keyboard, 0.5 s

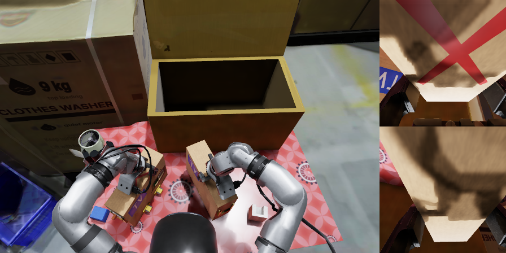R 66 736 298, -13 97 23, -91 -2 -42, 72. L -153 741 324, 17 93 33, -88 0 47, 72. Camera 899, 0 83 55, 100 0 0

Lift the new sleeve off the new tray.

R> a8 r1 s1 q20 x41 L> x41
